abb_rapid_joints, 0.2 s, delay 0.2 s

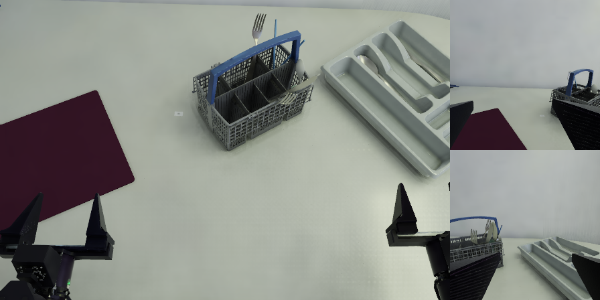R joints -3 16 1 13 -4 0, 260 -292 217, 100 3 -6, 3 -100 0, 82. L joints 2 0 1 -1 1 -2, 242 290 214, 100 -2 -3, -2 -100 4, 88. Camera 13 50 833, 46 -2 -89, -1 -100 2
T_ROB_R: MoveAbsJ [-2.5,16.2,1.4,13.5,-4.0,0.2], vmax, fine, tool0;
T_ROB_R: g_MoveTo 81.6;
T_ROB_L: MoveAbsJ [1.6,0.1,0.6,-1.1,1.2,-1.8], vmax, fine, tool0;
T_ROB_L: g_MoveTo 87.8;

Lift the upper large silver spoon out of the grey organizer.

T_ROB_R: MoveAbsJ [-13.6,55.5,14.1,28.7,-20.1,-4.8], vmax, fine, tool0;
T_ROB_R: g_MoveTo 69.1;
